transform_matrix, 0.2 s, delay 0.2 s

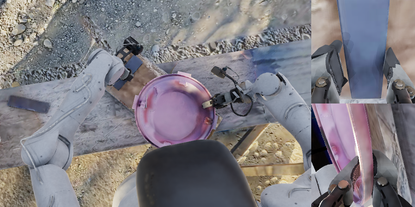R 338 -177 65, -8 86 -51, 5 -50 -86, 8. L 516 100 57, 17 -20 -97, -75 -66 0, 47. Camera 184 35 1247, 16 -2 -99, -15 -99 0
right matrix: 0.996 0.046 -0.075 0.338 0.089 -0.503 0.860 -0.177 0.002 -0.863 -0.505 0.065; gripper: 0.008
left matrix: 0.636 -0.754 0.167 0.516 -0.728 -0.657 -0.196 0.100 0.257 0.003 -0.966 0.057; gripper: 0.047

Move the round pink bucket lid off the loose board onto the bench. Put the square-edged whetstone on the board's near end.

right matrix: 0.996 0.047 -0.072 0.338 0.086 -0.501 0.861 -0.176 0.005 -0.864 -0.503 0.095; gripper: 0.000
left matrix: 0.637 -0.752 0.171 0.517 -0.725 -0.659 -0.199 0.099 0.262 0.003 -0.965 0.103; gripper: 0.002
